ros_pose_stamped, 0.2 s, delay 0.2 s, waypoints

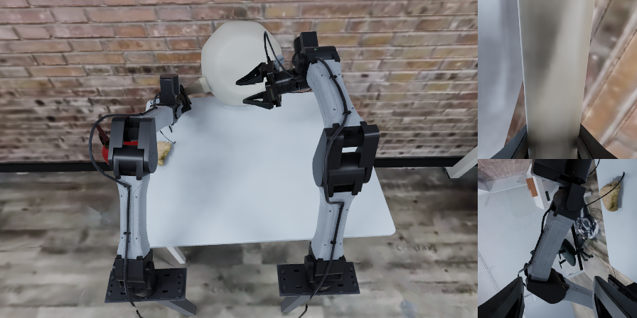R 420 -53 294, 7 95 -30, -24 -28 -93, 55. L 661 178 61, 86 -2 -51, 48 35 80, 31. Camera -138 -33 829, 54 0 -84, -3 -100 -2
right_pose: {position: {x: 0.4195, y: -0.0525, z: 0.2938}, orientation: {x: -0.799, y: 0.121, z: 0.043, w: 0.588}}
right_gripper: {position: 0.0549}
left_pose: {position: {x: 0.6608, y: 0.1777, z: 0.0613}, orientation: {x: 0.496, y: 0.712, z: 0.277, w: 0.412}}
left_gripper: {position: 0.0310}

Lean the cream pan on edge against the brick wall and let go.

right_pose: {position: {x: 0.4195, y: -0.0523, z: 0.2935}, orientation: {x: -0.798, y: 0.121, z: 0.042, w: 0.588}}
right_gripper: {position: 0.0550}
left_pose: {position: {x: 0.6596, y: 0.1829, z: 0.0573}, orientation: {x: 0.504, y: 0.708, z: 0.294, w: 0.397}}
left_gripper: {position: 0.0000}
